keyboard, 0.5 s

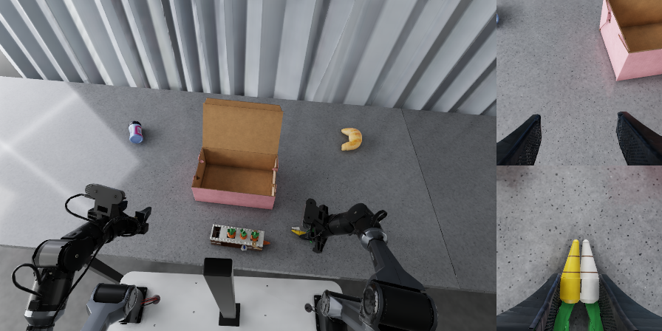R 201 820 306, -48 87 15, 27 -2 96, 29. L -273 652 300, 19 66 73, 96 1 -26, 60. Camera 834, 2 83 56, 100 -3 0

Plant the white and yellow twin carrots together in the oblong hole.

R> r43 w11 i1 e9 l3 x6 L> d83 r36 w20 k4 e28 j9 z10
